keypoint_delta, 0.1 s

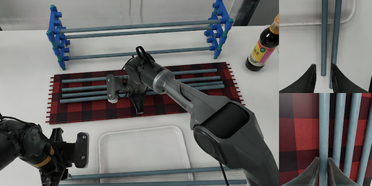R -7 686 436, -7 96 26, -11 -26 96, 12. L -177 625 166, 15 99 0, 7 -1 -100, 23. Camera 717, 1 84 54, 100 -1 0

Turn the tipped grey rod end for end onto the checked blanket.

R502501500496497510499504487 L500500500500500504500500495
